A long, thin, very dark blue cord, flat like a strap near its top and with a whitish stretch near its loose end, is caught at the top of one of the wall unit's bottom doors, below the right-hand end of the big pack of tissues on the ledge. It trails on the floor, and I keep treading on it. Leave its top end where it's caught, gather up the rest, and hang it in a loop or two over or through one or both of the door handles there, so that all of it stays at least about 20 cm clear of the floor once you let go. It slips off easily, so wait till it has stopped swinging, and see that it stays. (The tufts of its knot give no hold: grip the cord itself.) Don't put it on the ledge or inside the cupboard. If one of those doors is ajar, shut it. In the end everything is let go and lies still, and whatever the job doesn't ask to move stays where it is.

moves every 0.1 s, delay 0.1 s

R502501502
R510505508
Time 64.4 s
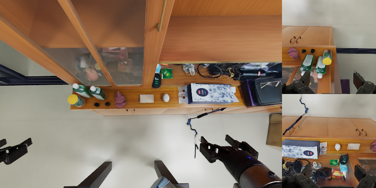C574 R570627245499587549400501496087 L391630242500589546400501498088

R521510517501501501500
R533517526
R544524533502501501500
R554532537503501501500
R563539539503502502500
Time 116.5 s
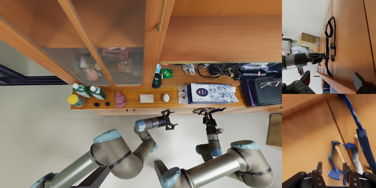C574 R648775285507523597589542484050 L573752274591535521477500597087

R499490488500500500510
R500490488500500500521
R500490487500500500511
R500490487500500500521
R500490487500500500510
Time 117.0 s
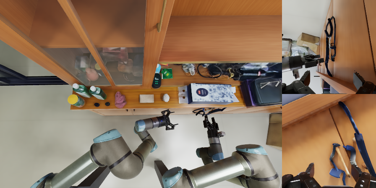C574 R647771280507523597589542484077 L573752274591535521477500597087

R500493492500500499510
R500496497
hold
hold
hold
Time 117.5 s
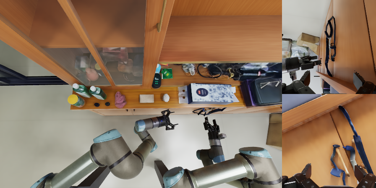C574 R647769277507523597590541484087 L573752274591535521477500597087

hold
hold
hold
hold
hold
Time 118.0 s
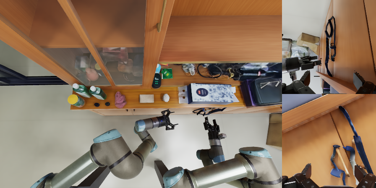C574 R647769277507523597590541484087 L573752274591535521477500597087

hold
hold
hold
hold
hold
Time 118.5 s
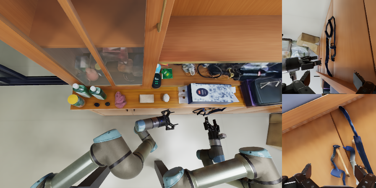C574 R647769277507523597590541484087 L573752274591535521477500597087

hold
hold
hold
hold
hold
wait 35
done
